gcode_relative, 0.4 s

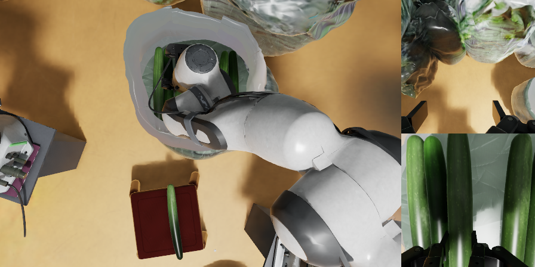R 334 55 432, -5 12 -99, 34 -93 -13, 32. L 350 536 888, 46 2 -89, 2 -100 -2, 88. Camera 169 -14 1431, 5 -4 -100, 35 -94 6

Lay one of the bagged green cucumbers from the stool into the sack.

T1 G91 G1 X0.1 Y0.6 Z-3.8 A0.0 B0.0 C0.0 S0.2
